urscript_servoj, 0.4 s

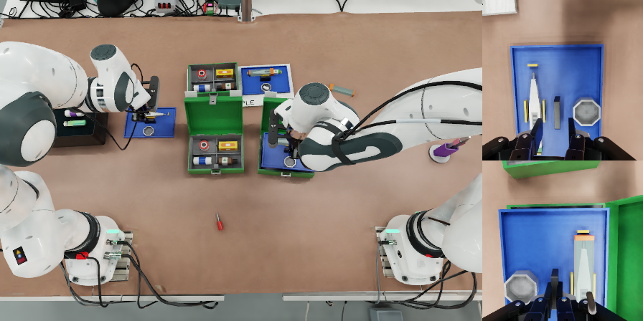R joints 52 7 1 -142 0 150 -31, 287 -143 95, 0 1 -100, 100 -10 0, 9. L joints -63 15 44 -144 -22 154 90, 446 402 63, 0 0 -100, -100 1 0, 33. Camera -99 25 1034, 35 1 -94, 0 -100 -1
servoj([0.9041, 0.1250, 0.0119, -2.4713, -0.0086, 2.6163, -0.5407]) # right
rq_move(230) # right
servoj([-1.1016, 0.2591, 0.7622, -2.5130, -0.3816, 2.6801, 1.5642]) # left
rq_move(160) # left

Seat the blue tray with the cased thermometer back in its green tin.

servoj([0.9057, 0.1712, 0.0118, -2.4305, -0.0118, 2.6104, -0.5382]) # right
rq_move(255) # right
rq_move(159) # left
